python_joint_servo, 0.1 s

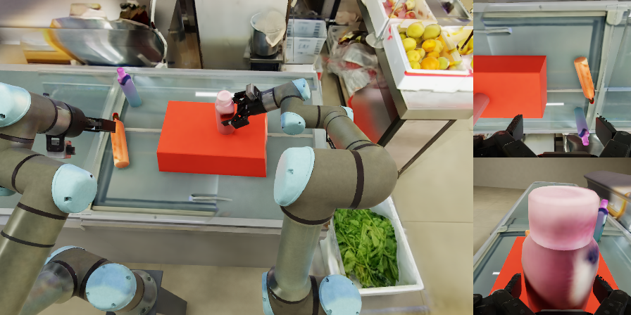R joints 88 -66 98 -122 -28 -273, 615 42 229, 3 88 -46, 100 0 6, 88. L joints 72 -127 111 -104 -83 -14, 372 366 439, 51 -2 -86, 3 100 -1, 87. Camera -90 -43 1056, 53 3 -85, 5 -100 0
right.servo_j([1.544, -1.150, 1.702, -2.123, -0.493, -4.767])
right.gripper.move(0.088)
left.servo_j([1.256, -2.224, 1.943, -1.819, -1.445, -0.241])
left.gripper.move(0.087)

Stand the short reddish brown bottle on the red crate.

right.servo_j([1.493, -1.214, 1.666, -1.928, -0.496, -4.875])
